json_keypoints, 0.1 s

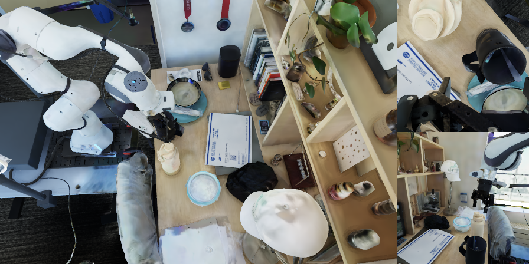R 369 -85 318, 12 14 -98, -71 70 2, 90. Camera 474 -630 1266, 4 45 -89, 100 -9 0
{"arm": {"points": [354.7, -102.7, 435.7, 407.8, -123.6, 316.7, 329.6, -47.0, 318.8]}}

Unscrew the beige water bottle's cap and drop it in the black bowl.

{"arm": {"points": [368.0, -140.8, 428.7, 406.7, -175.8, 307.6, 341.5, -87.8, 310.8]}}
